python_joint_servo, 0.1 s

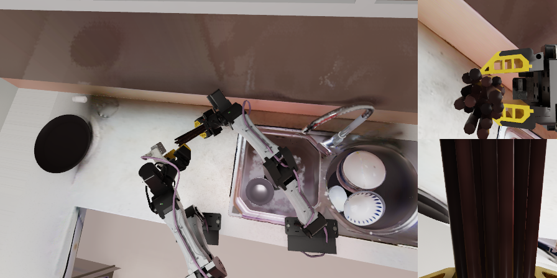R joints 40 138 130 -52 -43 100, 362 219 357, -15 76 -63, -78 -48 -39, 32. L joints 34 39 40 -32 39 -22, 252 273 448, 90 -16 -40, 15 -76 63, 68. Camera 2 -2 1373, 30 17 -94, 6 -99 -16
right.servo_j([0.698, 2.410, 2.271, -0.900, -0.750, 1.747])
right.gripper.move(0.032)
left.servo_j([0.594, 0.686, 0.691, -0.551, 0.688, -0.388])
left.gripper.move(0.068)

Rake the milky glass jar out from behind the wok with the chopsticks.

right.servo_j([0.698, 2.415, 2.272, -0.900, -0.745, 1.747])
right.gripper.move(0.000)
left.servo_j([0.531, 0.727, 0.656, -0.417, 0.604, -0.460])
left.gripper.move(0.067)
